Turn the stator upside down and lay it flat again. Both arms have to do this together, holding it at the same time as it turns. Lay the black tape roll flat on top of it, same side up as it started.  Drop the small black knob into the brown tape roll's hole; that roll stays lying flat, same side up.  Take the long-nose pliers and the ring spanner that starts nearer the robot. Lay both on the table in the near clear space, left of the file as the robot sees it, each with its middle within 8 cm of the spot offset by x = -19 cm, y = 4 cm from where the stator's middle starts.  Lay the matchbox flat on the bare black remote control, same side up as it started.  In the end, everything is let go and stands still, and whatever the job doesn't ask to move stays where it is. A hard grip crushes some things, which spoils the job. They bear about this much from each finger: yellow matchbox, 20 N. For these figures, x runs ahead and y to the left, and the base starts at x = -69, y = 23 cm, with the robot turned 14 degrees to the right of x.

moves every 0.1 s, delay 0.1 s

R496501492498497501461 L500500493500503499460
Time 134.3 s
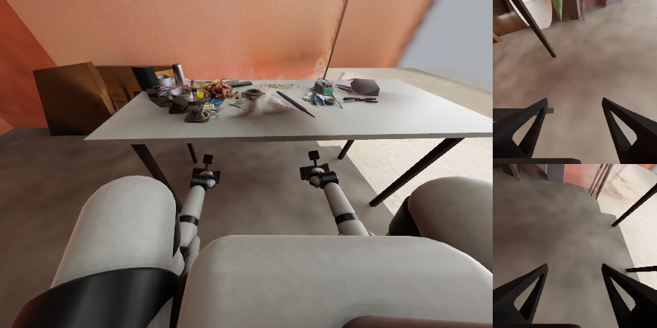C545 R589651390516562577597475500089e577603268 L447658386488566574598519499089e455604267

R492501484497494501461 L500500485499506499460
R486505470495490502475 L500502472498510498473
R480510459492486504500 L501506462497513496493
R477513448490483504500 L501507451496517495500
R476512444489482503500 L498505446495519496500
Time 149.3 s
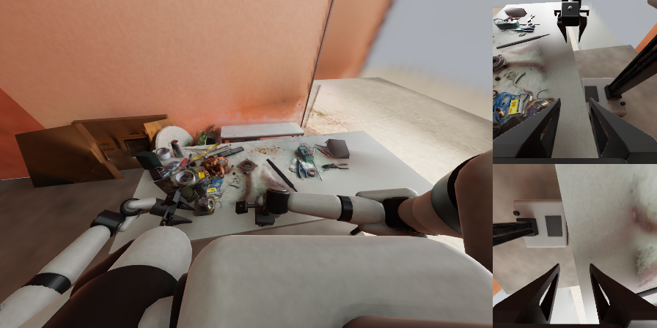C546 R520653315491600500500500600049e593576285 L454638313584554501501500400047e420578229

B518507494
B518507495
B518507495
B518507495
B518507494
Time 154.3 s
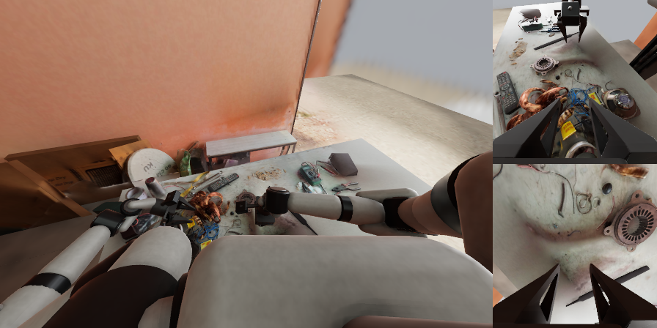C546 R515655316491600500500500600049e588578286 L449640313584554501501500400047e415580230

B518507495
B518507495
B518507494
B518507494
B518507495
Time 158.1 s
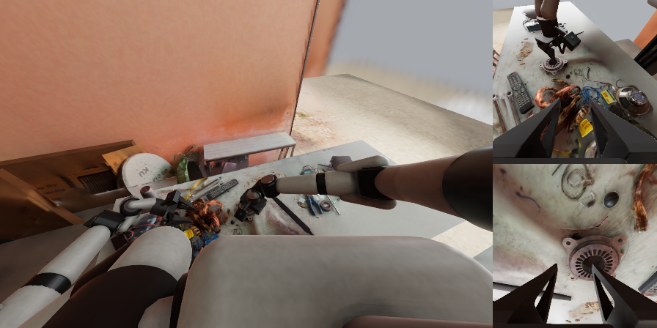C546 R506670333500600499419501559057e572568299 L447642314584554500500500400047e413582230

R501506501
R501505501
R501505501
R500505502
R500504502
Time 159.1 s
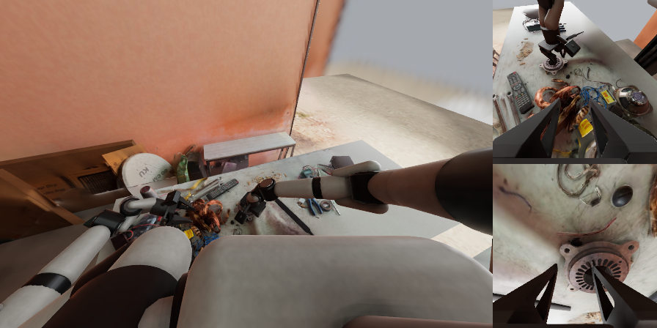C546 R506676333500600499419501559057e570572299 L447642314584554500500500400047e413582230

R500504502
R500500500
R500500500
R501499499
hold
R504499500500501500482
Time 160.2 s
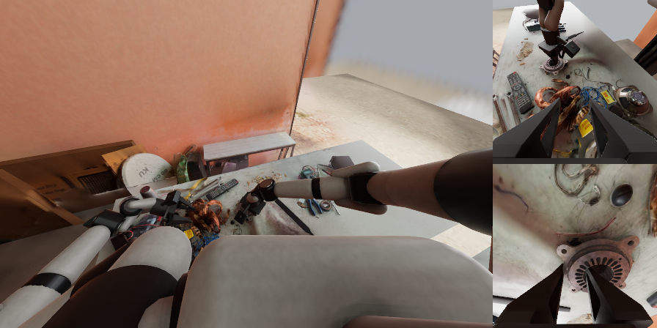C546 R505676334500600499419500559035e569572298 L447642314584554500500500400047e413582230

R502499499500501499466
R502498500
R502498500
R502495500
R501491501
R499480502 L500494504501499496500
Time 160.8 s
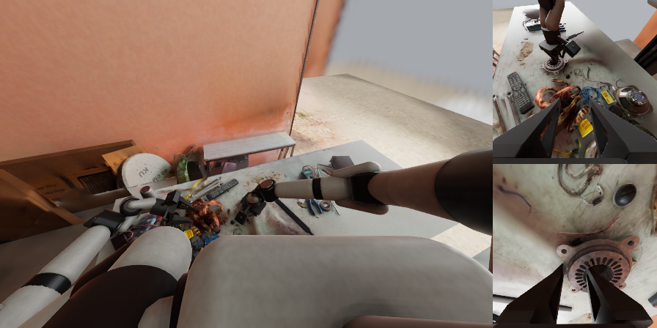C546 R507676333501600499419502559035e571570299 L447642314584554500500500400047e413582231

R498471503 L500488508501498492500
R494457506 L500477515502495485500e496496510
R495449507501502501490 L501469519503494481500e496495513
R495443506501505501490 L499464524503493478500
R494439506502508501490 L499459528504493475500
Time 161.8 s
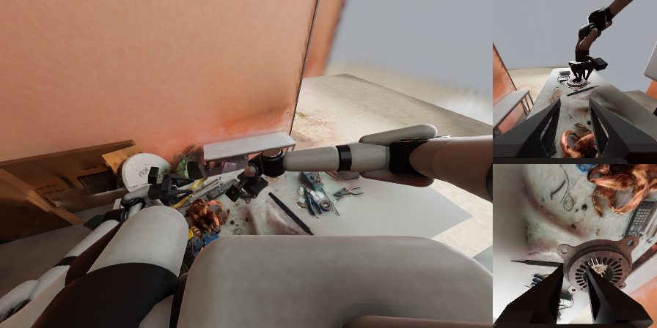C546 R503628332501600498435502576035e580548301 L449611333597488520520502402047e416587241

R489436505502511500490 L516459520505496472500
R489436504502511501490 L522459517506498472500
R488436504502510501490 L526457517506498471500
R487436503502510501490 L529457516507499471500
R487436503502510501490e486456499 L531458514507499471500
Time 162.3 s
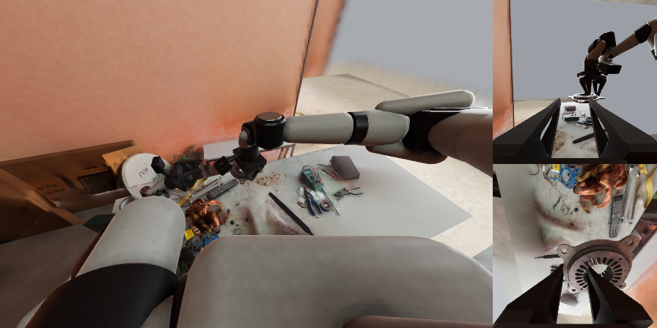C546 R499599333502600498452503588035e577533302 L462593341580444519524501403047e426597245

R487435501502510501490e485451496 L531458513507499472500e531521515
R488434504504511501490 L530458513507499472500
R489438507504510501490 L528458513507499472500
R491445504502510500490 L528458513507499471500
R492455502501508500490e485461487 L523463510507499471500
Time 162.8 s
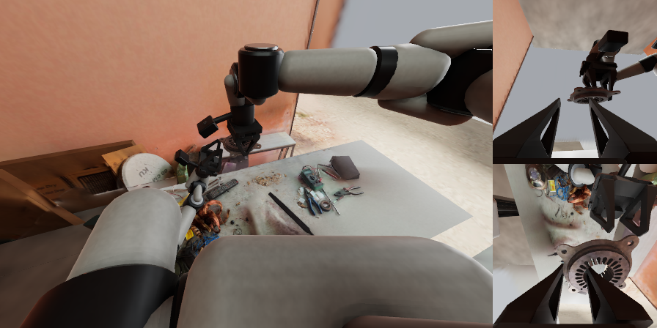C546 R495572332501600498469502595035e571515300 L479575347547412511523500403047e444607253

R492461502502506501490e487462485 L518469508507499471500
R494468505504504501490 L511478506506499473500
R494473505504504501490 L509482503505500475500
R496483503502503501490 L505487502504499481500
R497489502e494484491 L503491501503499485500e531500505
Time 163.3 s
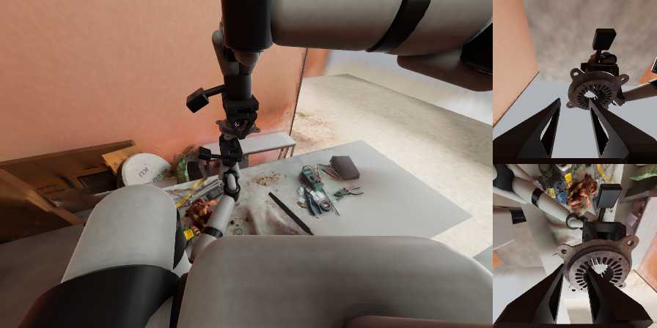C546 R493560332501600499476501597035e567504296 L487564348508400501524501403047e464612261

R497493502e496487492 L499496502501499491500e519500502
R498492505 L498499501500500496500
R498493506 L499503501
R498493505 L499503501
R498494502 L499503501
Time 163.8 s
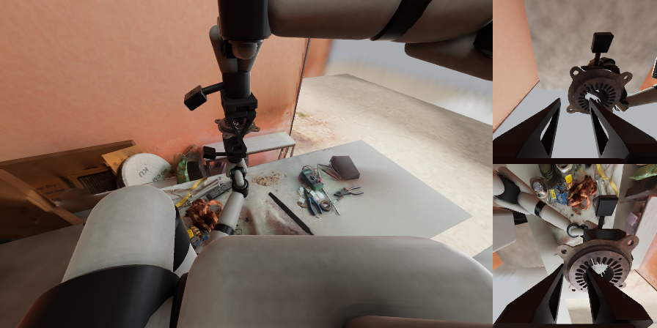C546 R492559332501600498476502597035e565501294 L487562349501400499525502403047e471612262

R499496501 L499503501
R499497501 L498502501
R499498501 L498501501
R499498500
hold
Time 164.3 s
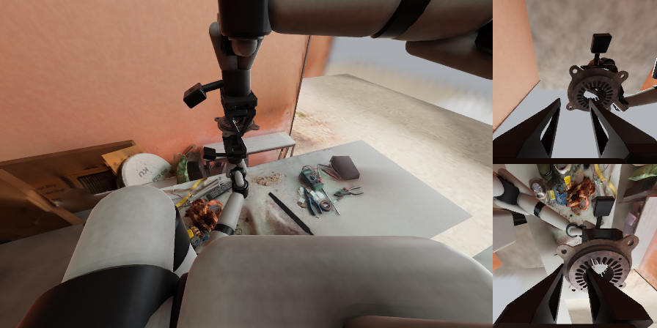C546 R492559332500600499477501597035e565501294 L487563349500400499525501403047e470612262

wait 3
L501493499
L502486498499500500500
L502480498
L503478497
L503480498
L505480497
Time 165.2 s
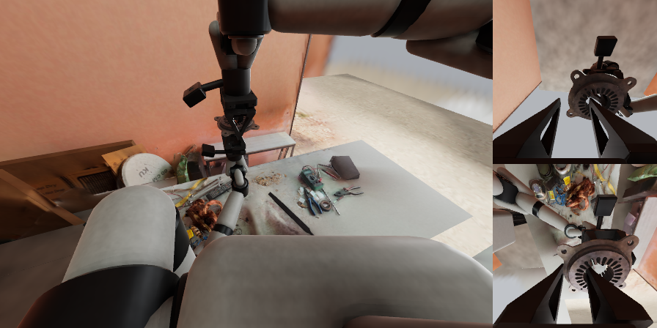C546 R492558332500600500477500597035e565501294 L486558349498400502524497403047e469612261

L505484497502499502460
R502501499 L504489497502499502460
R502502498 L502493499501499502465
R501502498 L503493499501499502465
R501502498 L503493499501499502465e504499500
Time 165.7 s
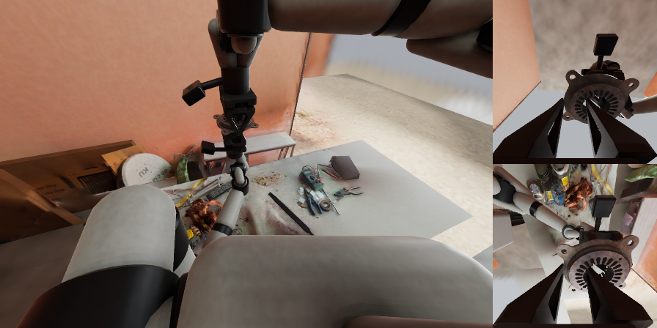C546 R492558333499600501477499597035e565501294 L487555349498400501523498403036e469612262

R502501498 L503493499
R502501498 L503493498
L502493498
L502493498
L501493498
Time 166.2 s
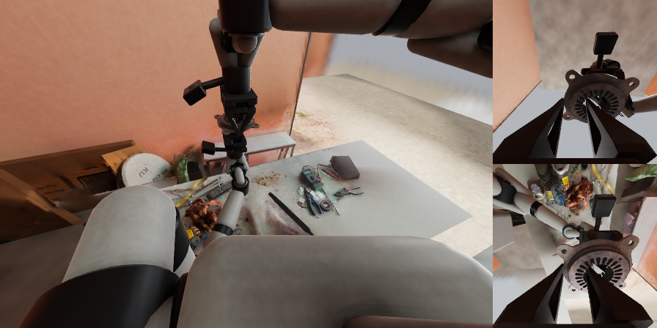C546 R492558333500600500477500597035e565501294 L487555349500400502524498403035e470612261

L501494498
L501495498
L501496499
L500496499
R501500500499500503490 L502498500499500503490
R502499500498500507490 L503500500498501506490
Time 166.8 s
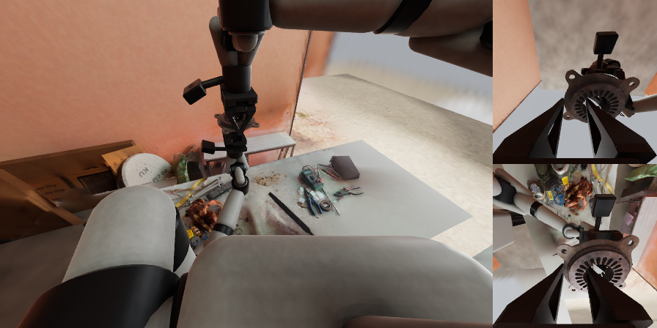C546 R492557333499600501477499597035e568502294 L487554349500400502525498403035e468612261

R504501499497500512490 L506502500496502512490
R506502499495501515490e532517501 L508503501495502516490
R508503499494502519490e539526501 L511502500495503520490
R509502500495502522490 L512503500494503523490
R509503500494502524490 L512503500494502525490
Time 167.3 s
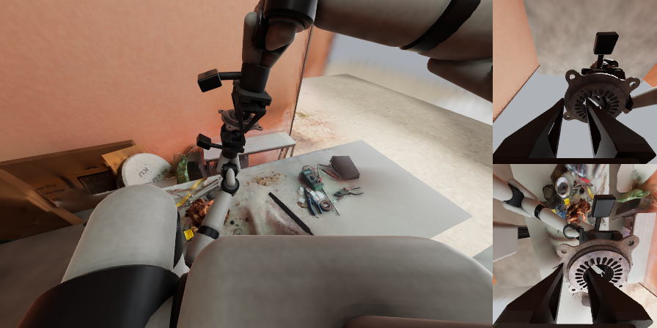C546 R495556333470595494480500598035e582513294 L491554349529405509523498403035e456610259

R510504500494502524490 L512505501494503525490
R510504500494502524490 L512504500495503524490
R509503499495502523490 L512504500494503524490e465483496
R508503499495502523490 L511504500494502524490e465481497
R508503499495502524490 L510504499495502524490
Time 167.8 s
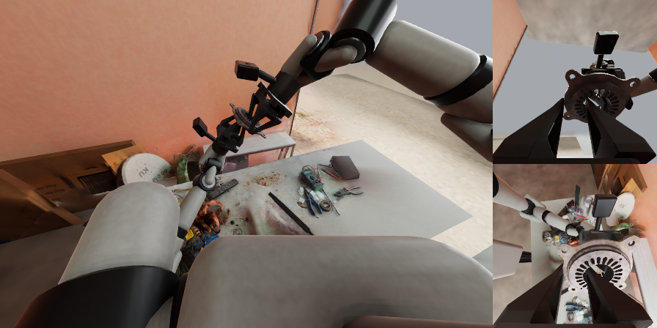C546 R499557332433574488482500598035e601532288 L497554349566427515520499402035e437602258

R509503499495503524490e526525474 L510504500495502524490
R509503499495503524490e523520472 L510504500495502524490
R509501499495502523490 L510502499496502524490
R508500498496502523490 L509502499496503524490
R508501498496502524490 L509503499496503524490
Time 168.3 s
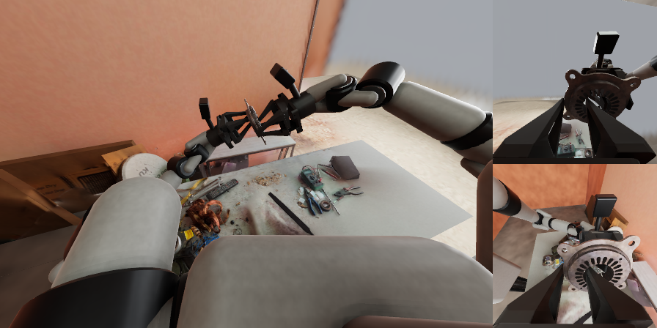C546 R504557332409538486485501599035e611545276 L503556349591462516517499401035e421588260

R508500498496502524490 L509502499496502523490
R507499498496503524490e507515483 L509501499496502523490
R507499498496503524490e504515485 L508500499496502523490
R508497500497502524490 L508499499496502523490
R508498500496502524490 L508499500496502523490
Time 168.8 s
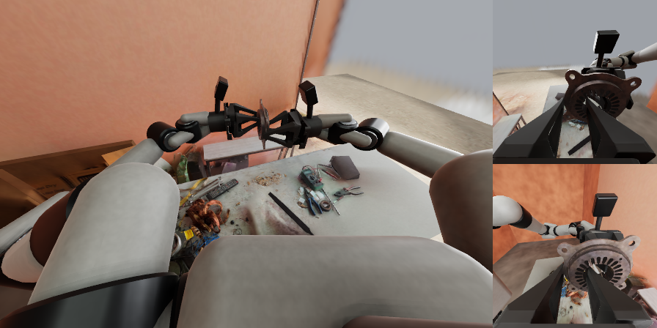C546 R508557331401496489489501599035e614557267 L508556348599506514514500401035e413569268

R509499500496502524490 L508500501496502522490
R509498500497503524490 L508499501497502522490
R508498501497503524490 L508498501497502522490e505459523
R509497501497502525490 L508497502497502522490e510460524
R509496501498502525490e482535494 L508496502498502522490
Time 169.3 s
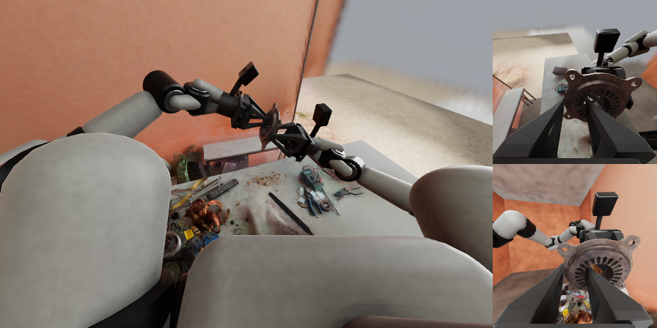C546 R512558331411455493491502600035e610575262 L513558348587548509510501401035e414550279

R510496501498503525490e479534494 L509495502498502521490
R510496502498503525490 L509495503498502521490
R510496502498503525490 L510495503498502521490
R510495502498502525490 L510496503498501522490
R510496501498502525490 L509496504498501522474
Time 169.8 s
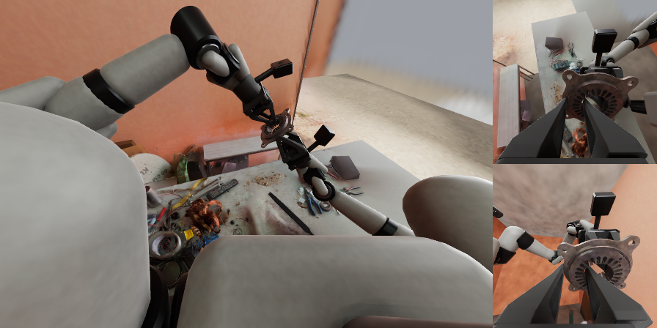C546 R517557331438422498494502600035e597592258 L519559347560580504505501400027e427531291

R510496501499503525490 L509496504499501522473
R510496500499503525490 L509496504499501522473
R510496501499502526490 L509496504499501522490
R510496501499502526490 L509495505499501522490
R509496501499502522490 L508495504500500519490
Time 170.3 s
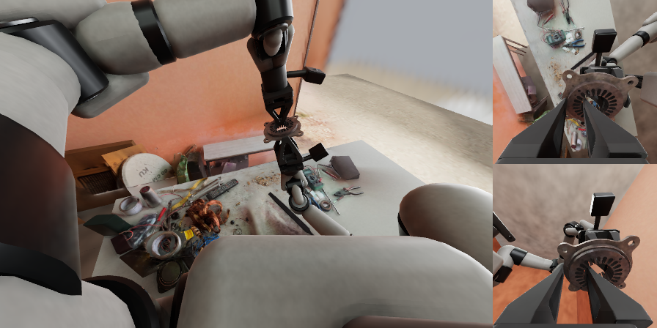C546 R522557331477403501497502600035e581606254 L523559346521598501500501400027e446512296

R508496501500502519490 L507495504500500517490
R506497502500502514490e470511494 L504497504500499512490
R505497501500501511490e474508494 L503497505500499508490
R502498502499500505490 L500500505499499504490e514489495
R501498502 L498499505e507492496
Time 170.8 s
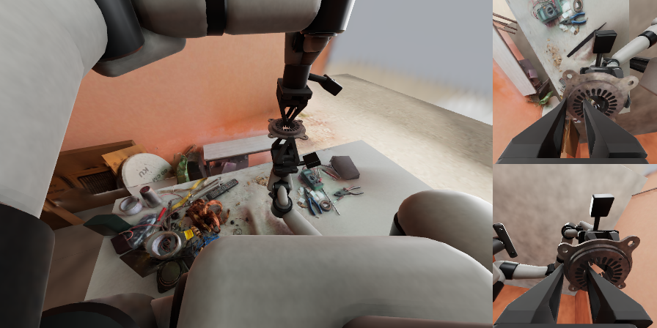C546 R525557330500400501499501600035e568611252 L526559346498600502498502400027e461501295

R500498502 L497498504499497498490
R500498502 L497498504498497497490
R500498501 L497498504498497497490
R500498501 L497498504498497497490
R500498501 L497498503498498498490
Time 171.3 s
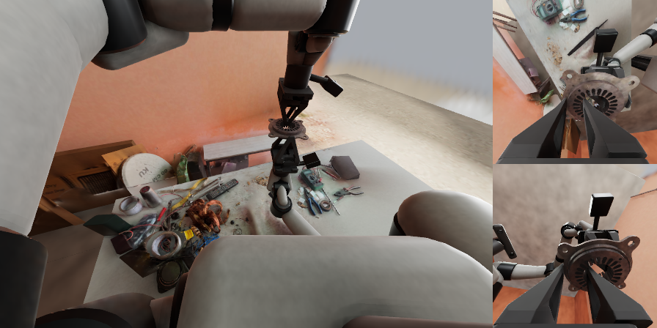C546 R525557331500400502498502600035e567611252 L526559346499600502499502400026e463500294

L498498503
L499498502
L499498501
L499498501
L499498501
L499498501
L499498501
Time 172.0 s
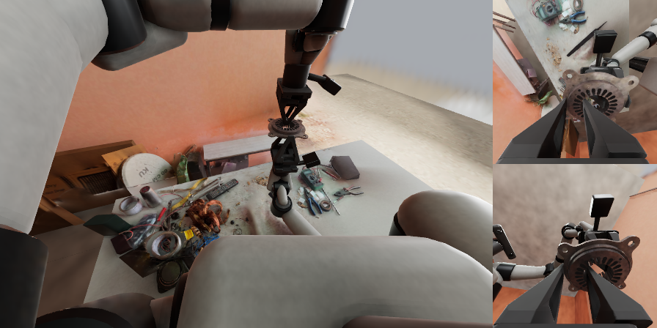C546 R525556331499400502498502600035e567611252 L526559347500600501499501400026e463500294

hold
L499499501500499500520
L499499501500499500520
L500499501501500500518
L501504496
L502504495
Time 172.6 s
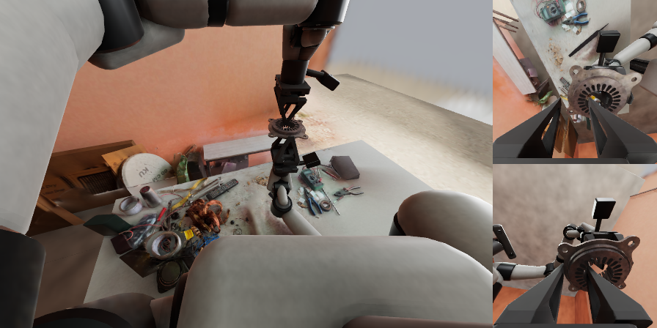C546 R525557331499400502498502600035e567611252 L525557348501600502501502400045e462500294

L501502497
L501501498
L501504499
L501506501
L501508501
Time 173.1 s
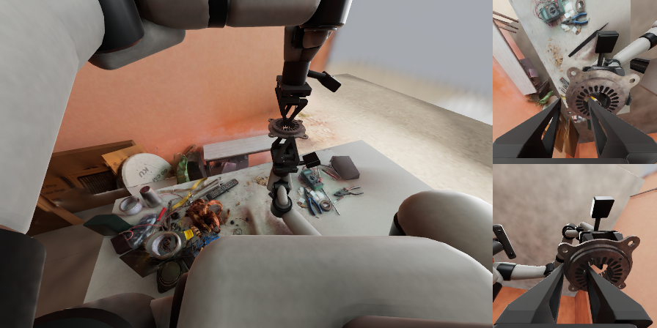C546 R525557331499400502498502600035e567611252 L526558348501600502500502400045e462500294

L500508501
L499505501500500501460e503498499
L500503500499500501460e503496498
R499498498 L500501501500500500467
R499498498 L501500500500500500467
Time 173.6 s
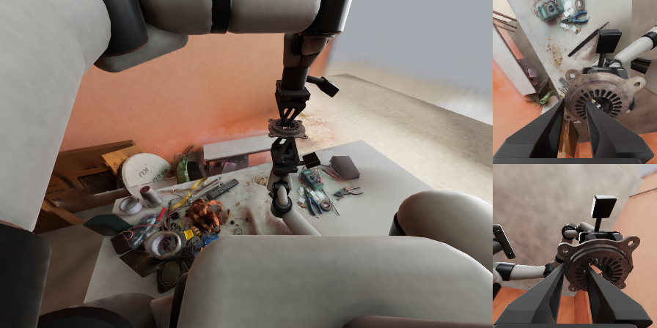C546 R526557331499400503498503600035e567611252 L526560348500600502500502400034e463500294

R500498499 L501500500500500500467
R500498499
R499498498
R499498498
R500498499
R500498499
R500498499
R499498499
R499497498
R500498499501500500514
R500498499501500500513
R499498499501500500512
hold
R501501502 L500498500
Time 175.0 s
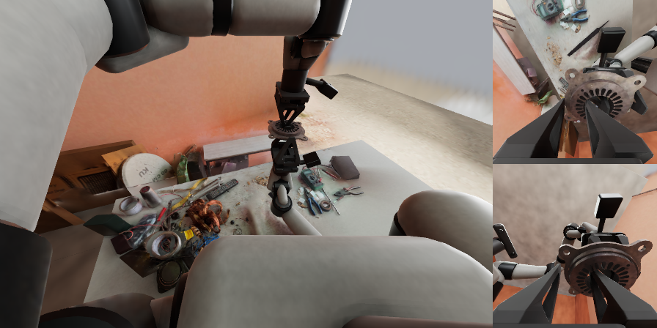C546 R525556330499400500498500600046e567611252 L525562348499600502500502400033e463501294

R500501502 L500498500
hold
R500510501 L500498501
R501520502 L500498501
R503528503498501496500 L500497501
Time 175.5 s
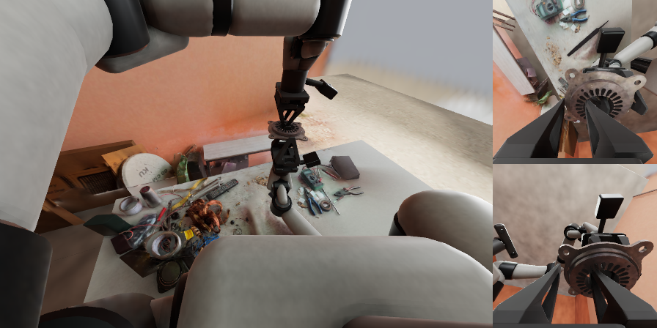C546 R525558330499400499499499600046e568611252 L525562348500600501501501400033e463501294

R507531506497501493500 L501497501
R516530510496502483500e521496491 L501497501
R522529513495503476500e534491491 L501498500
R525530514494504471500 L501498500
R523530514495503470500 L501498500
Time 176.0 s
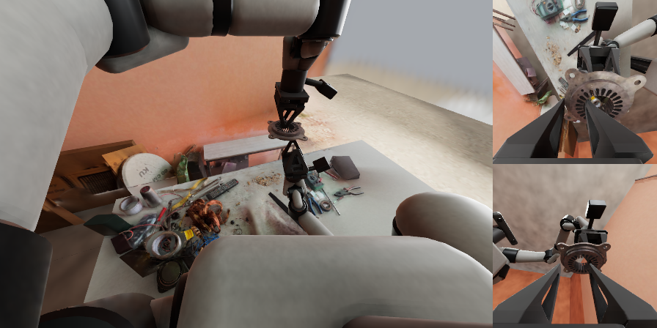C546 R534572335471405506505505600046e578608249 L525562348500600501501501400033e463501295

R525530515495504469500 L496506501e498499499
R525530516495504469500 L492513503e494502501
R525531515494504469500 L481529505
R527532516494504469500e531475501 L474540507499498500490
R528531515495504469500e527475502 L469549506498497500490
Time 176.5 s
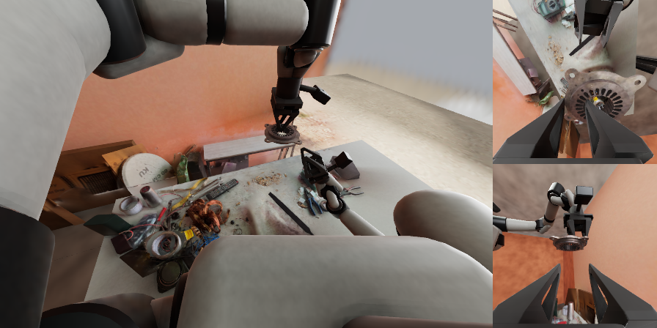C546 R547586343426434515515506599046e597596250 L521570351501600503500503400033e459505296

R529531516495504470500 L468554506498498500490
R529532514495503470500 L468554507498498500490
R531531513496503469500 L470553507
R531533511496502469500 L472555505
R531534509496501469500 L472556506501499502490
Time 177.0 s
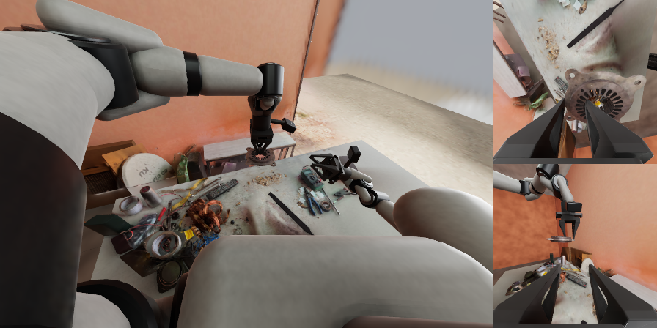C546 R560603349404482522522502598046e608584252 L507597353502600499503499400033e450519300

R532535506497499470533 L476558503
R533534505498498470533 L478558501
R532535502498496470520 L483560497500499501490
R531536499498494470500 L486560494
R530539494498492471500 L490561491
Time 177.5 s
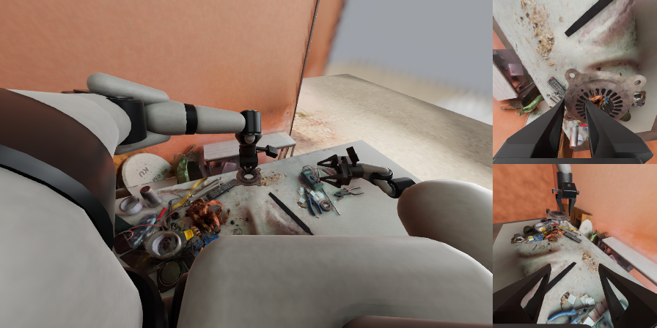C546 R575621350408534516515494599079e613575258 L498626353501600499507499400033e446536302

R530539492498491472500 L497561487
R529539490498490472500 L502558486
R528538490498490473500 L503555487
R527539490498489474500 L503547490e506536497
R528541490498489474500 L503539493e506531497
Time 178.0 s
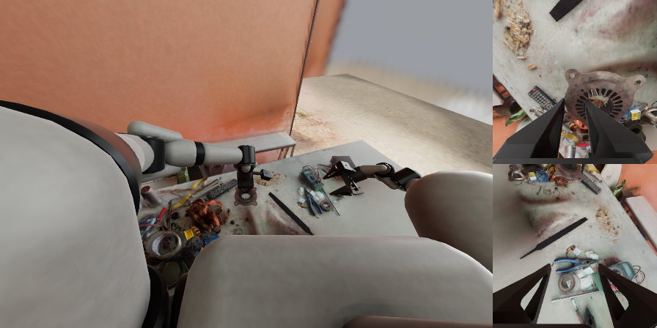C546 R590643345435576500494495600079e612572262 L496654348500600499507499400033e447553302

R522540492499492479500 L503534496
R515539494499494485500 L504533500
R508535496499497491500 L504530501
R502531498500499497500 L504527500
R500516500 L505519500
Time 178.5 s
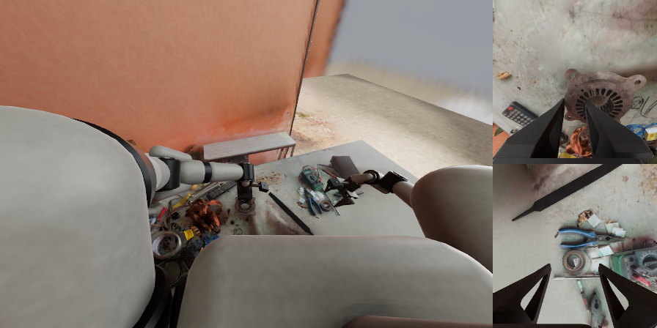C546 R597662342457590492483500599079e608576266 L496671346500600498507498400033e451564301

R500505500 L505512502
R502498501 L504504503
R503498501 L504501502
R502499500 L502501499
R502499500 L502501499
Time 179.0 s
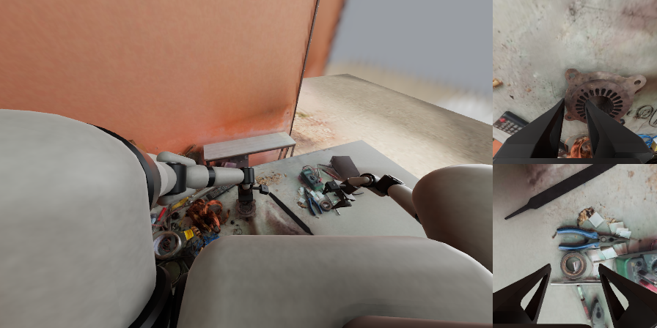C546 R596664342456590493483500599079e607579267 L497674347501600498507498400033e453567301

R502499499 L502501499
L502500499
hold
hold
hold
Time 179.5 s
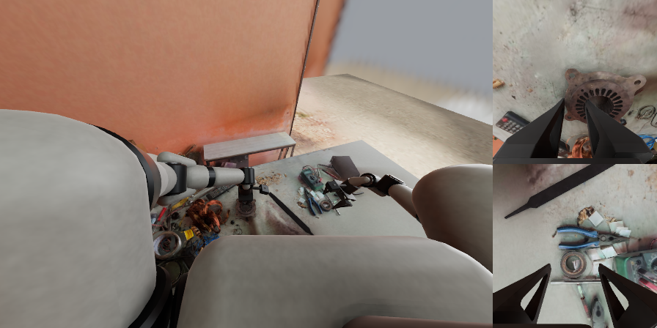C546 R597664342456590493483500599079e607578267 L497674347500600500506500400033e453568301

hold
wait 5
L500500500500500500516
L500499500500500500516
L500499500500500500514
hold
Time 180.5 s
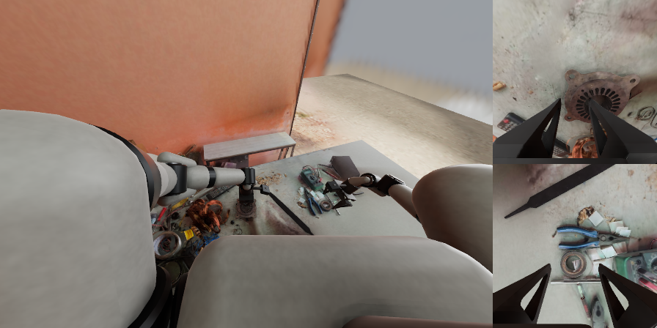C546 R597664342456590493483500599079e607578267 L498673347501600500505500400047e453567301

hold
L498500501
L498500501
L498489500
L498479501
L496463496
L491455490499500500500
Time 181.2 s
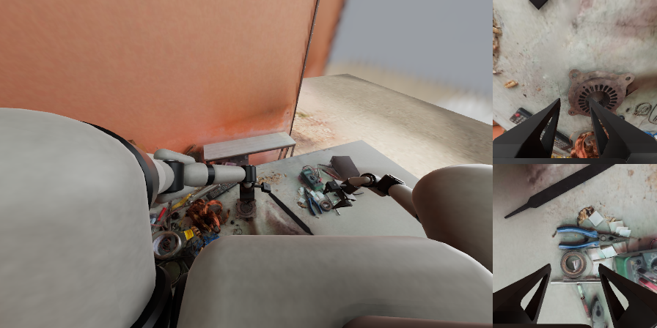C546 R597664342456590493483500599079e607578267 L499665348501600503503503400047e448563300

L479463472498505499492
L469474459498507498492
L461491448497508498495
L461499447497508498500
L470511458498507498500
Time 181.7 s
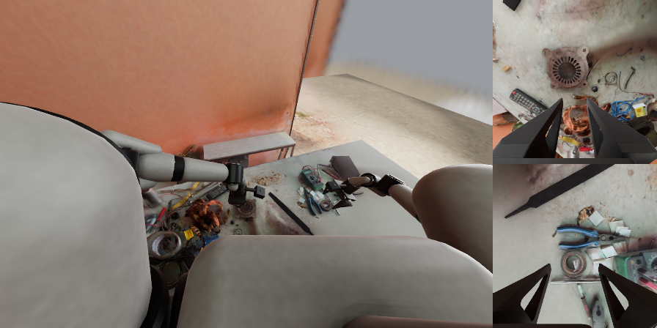C546 R597664342457590493483500599079e607578267 L487655328504600500488500401039e434551294

L478519472500505498500
L488524487
L493527491
L495517497
L502504498
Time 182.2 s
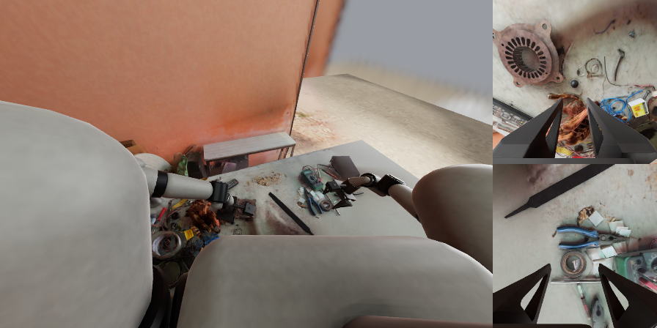C546 R597664342457590493483500599079e607578267 L480665320505600499484500401039e428551290

L502499500
L501499501
L501498501
L501498501
L501498501
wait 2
L501500500500498500500
L503501500500494500500
L504504499499489501500
